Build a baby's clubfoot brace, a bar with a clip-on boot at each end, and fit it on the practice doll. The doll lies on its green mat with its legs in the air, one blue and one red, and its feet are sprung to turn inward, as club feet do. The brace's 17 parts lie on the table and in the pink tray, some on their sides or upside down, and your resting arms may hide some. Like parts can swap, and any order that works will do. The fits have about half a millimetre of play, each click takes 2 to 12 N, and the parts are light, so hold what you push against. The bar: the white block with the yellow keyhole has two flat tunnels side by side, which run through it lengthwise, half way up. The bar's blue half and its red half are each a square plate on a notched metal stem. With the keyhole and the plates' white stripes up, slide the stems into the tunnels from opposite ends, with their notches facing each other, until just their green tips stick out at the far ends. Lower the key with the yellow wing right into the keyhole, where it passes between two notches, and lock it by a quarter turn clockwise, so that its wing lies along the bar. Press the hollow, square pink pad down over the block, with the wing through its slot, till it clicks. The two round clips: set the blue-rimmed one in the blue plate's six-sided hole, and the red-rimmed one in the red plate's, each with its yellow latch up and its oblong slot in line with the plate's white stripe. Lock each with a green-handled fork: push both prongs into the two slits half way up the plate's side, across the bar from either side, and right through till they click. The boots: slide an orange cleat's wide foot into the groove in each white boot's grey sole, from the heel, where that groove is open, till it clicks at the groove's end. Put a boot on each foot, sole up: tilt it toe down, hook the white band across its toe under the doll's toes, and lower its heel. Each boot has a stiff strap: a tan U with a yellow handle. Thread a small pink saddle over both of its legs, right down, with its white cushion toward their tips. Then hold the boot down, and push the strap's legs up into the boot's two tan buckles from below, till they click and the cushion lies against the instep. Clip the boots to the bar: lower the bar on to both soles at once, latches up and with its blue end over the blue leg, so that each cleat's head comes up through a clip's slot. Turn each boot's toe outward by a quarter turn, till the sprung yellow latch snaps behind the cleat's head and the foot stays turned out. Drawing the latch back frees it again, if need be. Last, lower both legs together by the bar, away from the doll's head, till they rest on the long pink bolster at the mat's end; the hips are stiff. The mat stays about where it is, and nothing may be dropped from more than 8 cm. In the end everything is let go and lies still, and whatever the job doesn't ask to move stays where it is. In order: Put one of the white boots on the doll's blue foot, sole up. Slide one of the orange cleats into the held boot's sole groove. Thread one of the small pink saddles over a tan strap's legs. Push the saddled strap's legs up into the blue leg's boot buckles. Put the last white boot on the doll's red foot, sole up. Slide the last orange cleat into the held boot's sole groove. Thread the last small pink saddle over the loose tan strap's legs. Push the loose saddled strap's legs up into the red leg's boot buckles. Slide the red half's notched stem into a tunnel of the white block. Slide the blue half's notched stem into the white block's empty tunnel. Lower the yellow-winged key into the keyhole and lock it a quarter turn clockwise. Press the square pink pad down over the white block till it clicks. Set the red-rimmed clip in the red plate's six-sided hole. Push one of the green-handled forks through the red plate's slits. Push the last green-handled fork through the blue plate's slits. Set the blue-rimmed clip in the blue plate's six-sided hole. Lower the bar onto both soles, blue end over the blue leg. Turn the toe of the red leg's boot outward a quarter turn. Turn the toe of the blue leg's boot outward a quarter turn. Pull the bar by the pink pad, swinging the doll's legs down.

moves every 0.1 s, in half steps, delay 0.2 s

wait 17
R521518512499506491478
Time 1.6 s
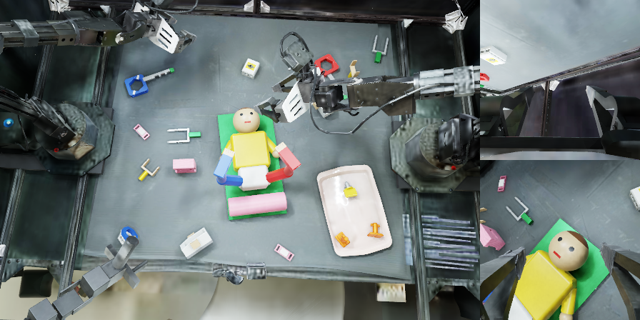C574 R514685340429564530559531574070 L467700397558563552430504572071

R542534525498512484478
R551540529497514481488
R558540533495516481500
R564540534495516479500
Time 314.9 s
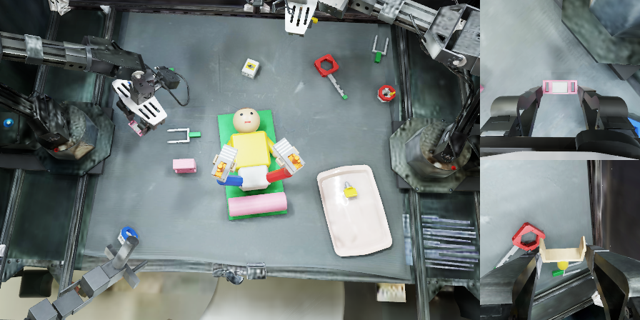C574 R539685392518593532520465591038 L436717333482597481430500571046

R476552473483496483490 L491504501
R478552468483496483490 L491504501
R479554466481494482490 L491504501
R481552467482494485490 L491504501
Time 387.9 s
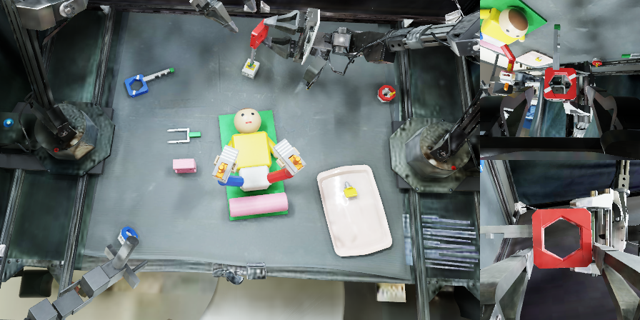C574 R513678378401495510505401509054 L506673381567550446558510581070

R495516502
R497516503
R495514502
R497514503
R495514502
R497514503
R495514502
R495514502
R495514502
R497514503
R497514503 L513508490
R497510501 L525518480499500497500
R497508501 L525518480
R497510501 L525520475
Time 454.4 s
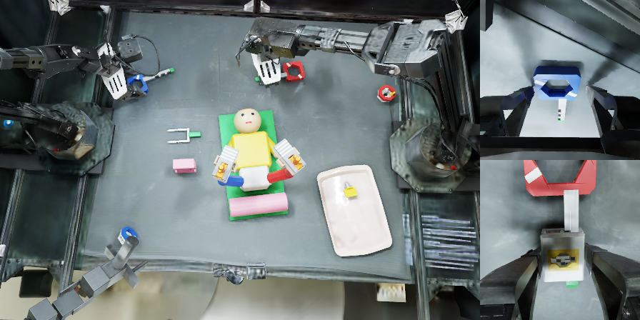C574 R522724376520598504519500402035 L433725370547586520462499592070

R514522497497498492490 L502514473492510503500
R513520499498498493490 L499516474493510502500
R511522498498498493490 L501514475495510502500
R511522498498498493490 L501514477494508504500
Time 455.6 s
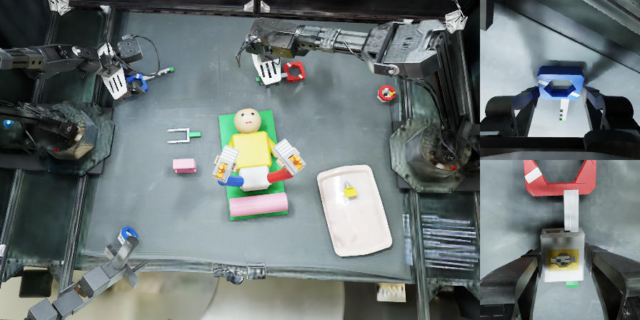C574 R523725376521598504519500402035 L433725370547586520462499592054

R517528494497498490490 L499516476494508504460
R515524495497498490490 L499516474494508504490
R515524495497498490490 L500516472492510503490
R515524495497498490490 L499514474492510503490
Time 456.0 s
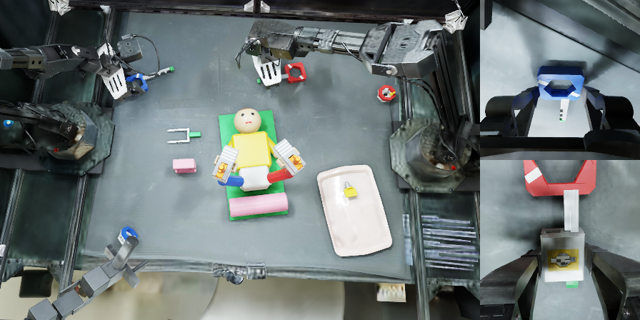C574 R523726376522597503519499402035 L433725370547586520461499592054

R513522494498498493490 L500516472492510503490
R512520496498498493490 L499516474494508504490
R513522494498498493490 L499516474494508504490
R514520497498498493490 L499516474494508504490
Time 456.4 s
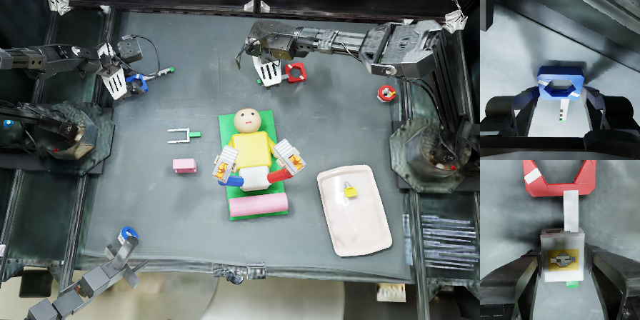C574 R524727376523597503519499402035 L433725369547586520462499593054

R514522497498498493490 L500516472492510503490
R515522495497498490490 L500516472492510503490
R515522495497498490490 L499516474492508503490
R513522494498498493490 L499516474492510503490
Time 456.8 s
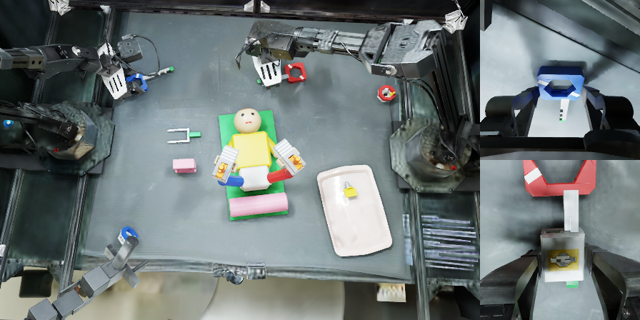C574 R524727376523597503519499402035 L433725370547586520462499592054

R512520496498498493490 L500516472494510504490
R512522496498498493490 L499516476494508504490
R513520494498498493490 L499516476494508504490
R513522494498498493490 L501514477495508502490
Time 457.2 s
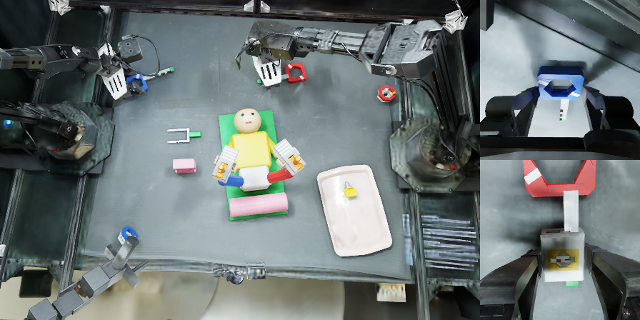C574 R524727376523597503519499402035 L433725369547586520462499592054

R513520494498498493490 L500516472492510503490
R514522497497498490490 L500516472492510503490
R513522494497498492490 L499516474494510504490
R512522496498498493490 L499516476494510504490
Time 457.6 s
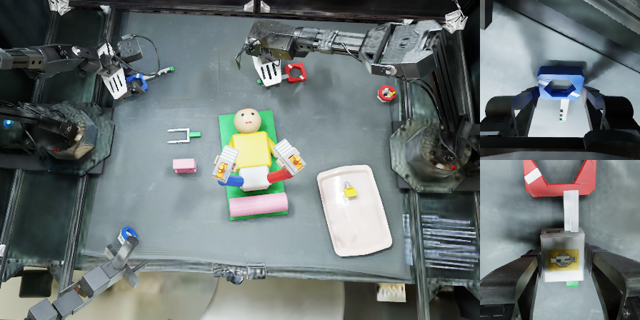C574 R524727376523597503519499402035 L433725370547586520461499592054

R514522497498498493490 L499516474492508503490
R512520496498498493490 L499516474492508503490
R513520494498498493515 L505492476494510504490
R513520494498498493515 L508470480494510504490
R511518494496498505513 L534468494495516507490
R512518496494498515500 L559480504496522509490
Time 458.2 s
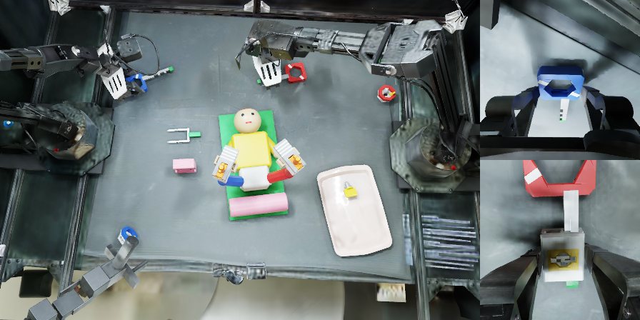C574 R523727376523597503519499402042 L433724369546586520460501592054

R510514495493500519500 L567490505496524509490
R510514495493500519500 L573500501496522509490
R509512493492500520500 L578504498496520509490
R509512493494498521500 L585506497496520509490
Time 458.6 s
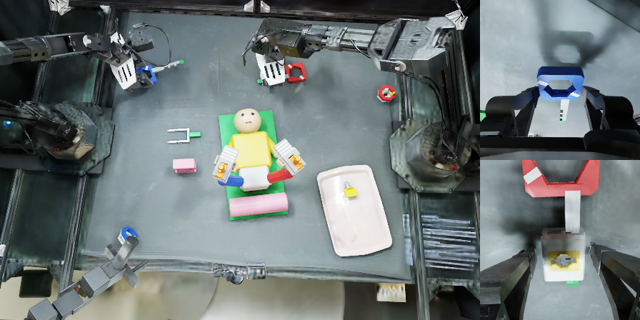C574 R523727376512599501519499402049 L442718372546587516465501594054

R509512493493500523500 L585506490499518508490
R509510493493500523500 L588508485500518506490
R509508493493500523500 L584508483502518505490
R509510493493500523500 L584510477502518505490
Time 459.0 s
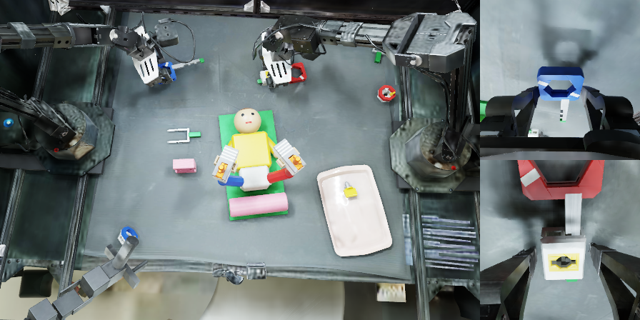C574 R523727376496600498520499402049 L456717374544589513469502595054

R507508494492500525500 L584510473503518503490
R508510495492500520500 L576512470501516503490
R511510494494502510500 L573512468501516503490
R512512492 L566514468501514503490
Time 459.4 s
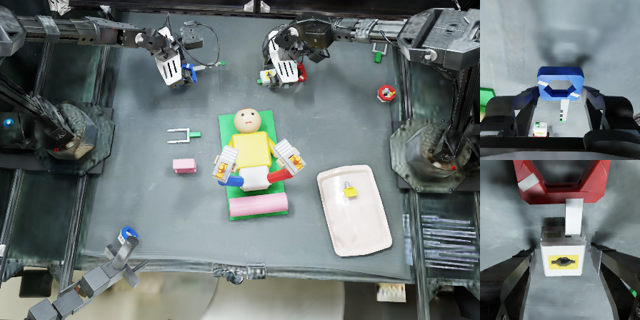C574 R522726376479598495520499402049 L470718372544589511473501596054

R511514489 L558514467501514503490
R510514491 L541512473501512503490
R510514491 L533516476501512503490
R512516492 L531518482503510503490
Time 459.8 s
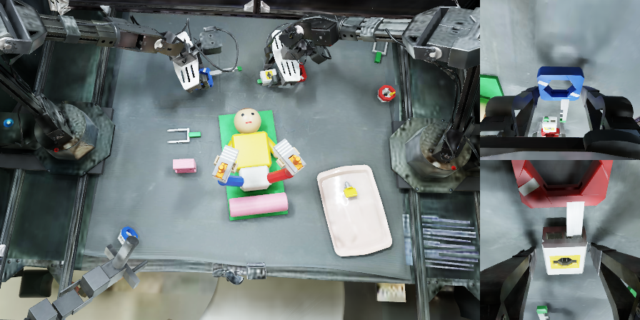C574 R522726376475597494519499402049 L480718370545589510476501597054

R512516492 L529518481503510503490
R512514492 L525516480501510503490
R512514492 L520516482501510503490
R512514492 L517516483501510503490
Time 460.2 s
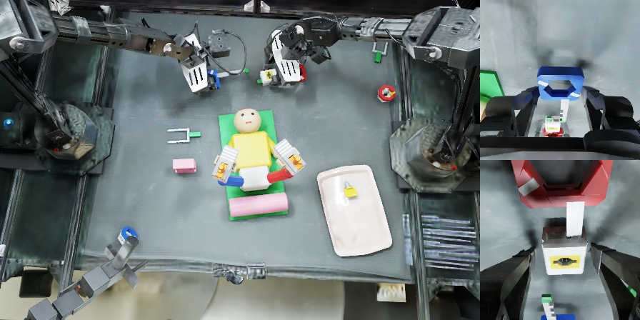C574 R522726376475597494519499402049 L485720369545589510477500597054

R512514492 L518518486500510504490
R512514492 L517518485500510504490
R512514492 L514516482500510504490
R510514491 L510510480501508503490
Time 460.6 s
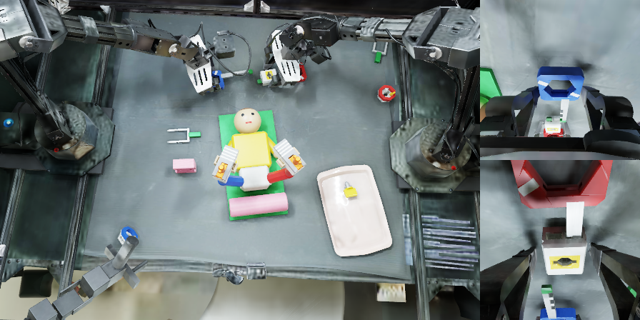C574 R522726376475597494519499402049 L488722370545589510478500597054

R511514494 L508508480501508503490
R511514494 L505508481501510503490
R510514491 L505508483501510503490
R512514492 L503508482501510503490
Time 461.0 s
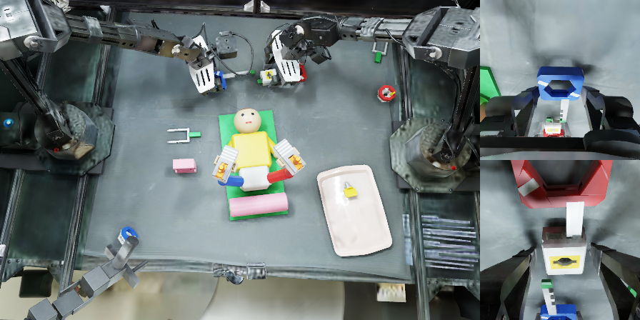C574 R522726376475597494519499402049 L489722370545589510477501597054

R512514492 L504506484501510503490
R507512492 L502508484501510503490
R508512495 L502508484501508503490
R507512494 L502508484503508503490
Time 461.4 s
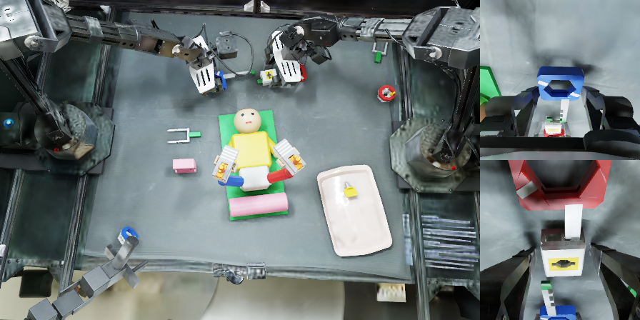C574 R523727376475597494519499402049 L489722370545589510477501597054

R507510494 L500508483502510505490
R507512494 L501510481500510504490
R507512494 L503508482501510503490
R507510494 L503508482501508503490
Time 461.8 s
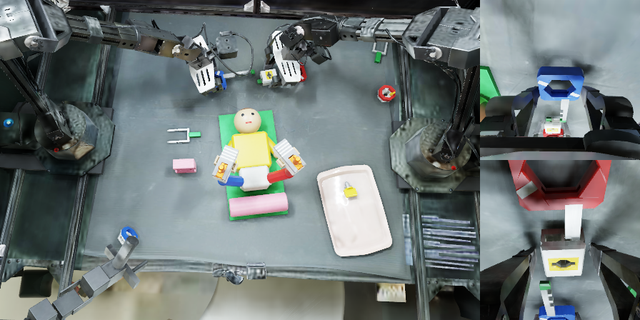C574 R523727376475597494519499402049 L489722370545589510477500597054

R508512495 L503508482501510503490
R507512494 L501508481500510504490
R508512495 L501508481500510504490
R507512494 L503508482501510503490
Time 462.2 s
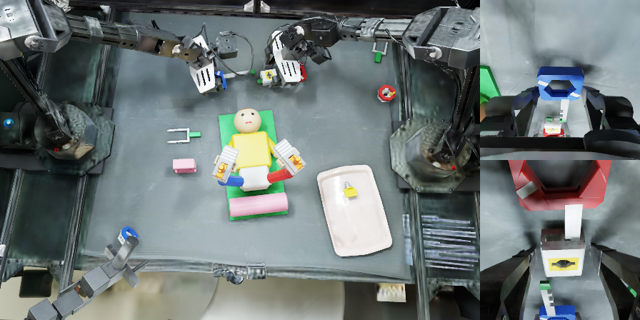C574 R523727376475597494519499402049 L489722370545589510477501597054

R508512495 L502506484501510503490
R508512495 L502508484501510503490
R507512492 L502508484503510503490
R507510494 L500508483503508503490
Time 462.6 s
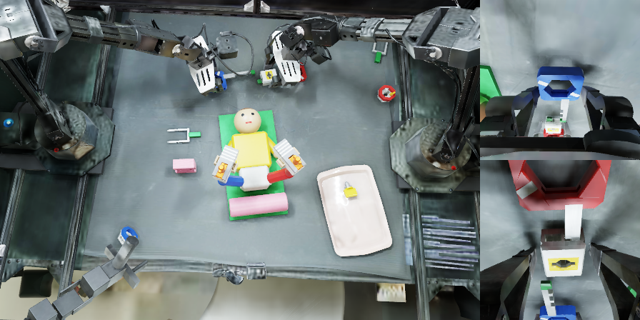C574 R523727376475597494519499402049 L489722370545589510477501597054

R507512492 L500508483500508504490
R508512495 L500508483500510504490
R508512495 L501508481500510504490
R507512492 L501510481501508503490
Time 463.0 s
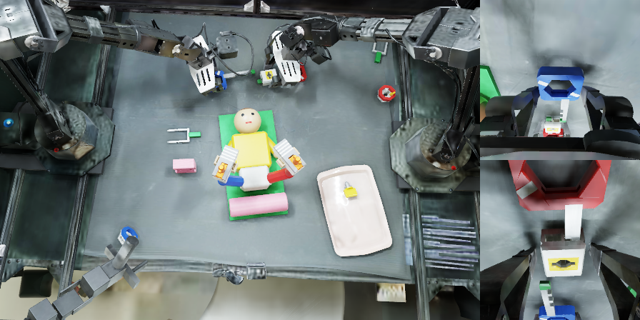C574 R523727376475597494519499402049 L489722370545589510477501597054

R508512495 L502508484501508503490
R507512494 L501508481501510503490
R507512494 L501508481500510504490
R507512494 L501508481500510504490
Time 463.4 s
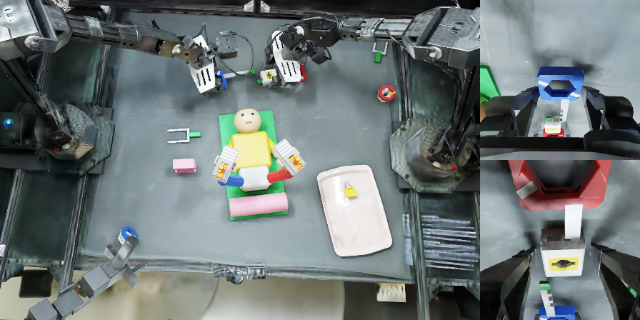C574 R523727376475597494519499402049 L489722370545589510477501597054

R508512495 L501508481500510504490
R508512495 L500510483501510503490
R507510494 L500508483501510503490
R507510494 L500508483501508503490
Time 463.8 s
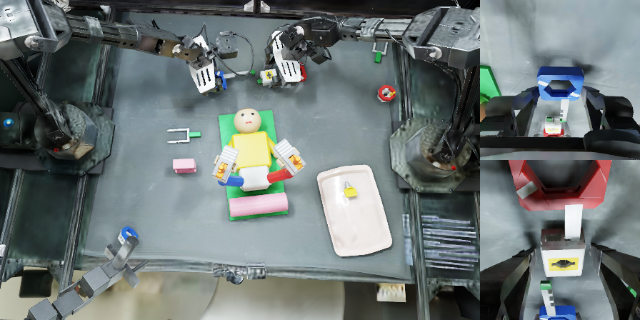C574 R523727376475597494519499402049 L489722370545589510477501597054

R507510494 L500510483500508504490
R506510496 L498510482502510505490
R506510496499498497460 L504512480502512505490
R506510496499498497460 L508514475502512505490
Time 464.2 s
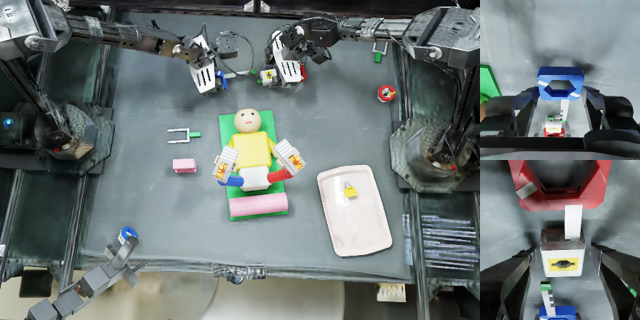C574 R523727376475597494519499402049 L489722370545589510478501597054

R507512494499498497464 L511516472502514507490
R505510493499498497465 L516514470502514505490
R505510493499498497465 L515514472502514505490
R507510494 L512514475502512505490
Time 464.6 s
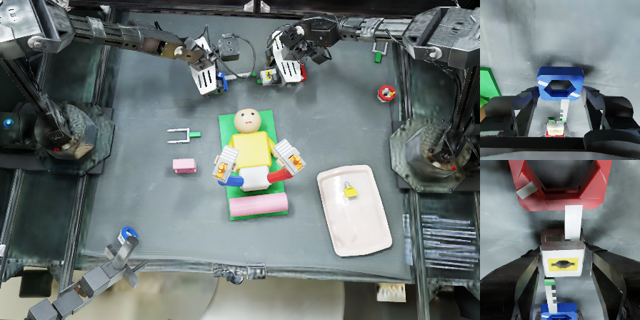C574 R523727376475597494520499402035 L490723369544589510480500598054

R507510494 L506510479502510505490
R506510496 L504508480501510503490
R507510494 L503508482500510504490
R506508496 L503508482500510504490
